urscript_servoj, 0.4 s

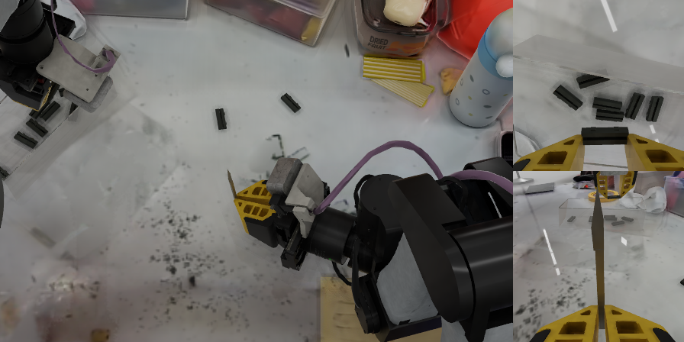R joints 13 117 19 80 -50 -12, 299 -30 58, 43 88 -20, 90 -44 -3, 4. L joints -2 134 117 -74 0 112, 451 212 68, -2 0 -100, -91 41 2, 27. Camera -2 0 866, 39 -5 -92, -3 -100 4
servoj([0.2352, 2.0423, 0.3308, 1.4019, -0.8644, -0.2109]) # right
rq_move(245) # right
servoj([-0.0407, 2.3395, 2.0486, -1.2969, -0.0019, 1.9543]) # left
rq_move(182) # left

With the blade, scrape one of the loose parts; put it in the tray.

servoj([0.2352, 2.0423, 0.3308, 1.4029, -0.8621, -0.2109]) # right
rq_move(255) # right
servoj([-0.0303, 2.3308, 1.9749, -1.2341, 0.0040, 1.9621]) # left
rq_move(255) # left
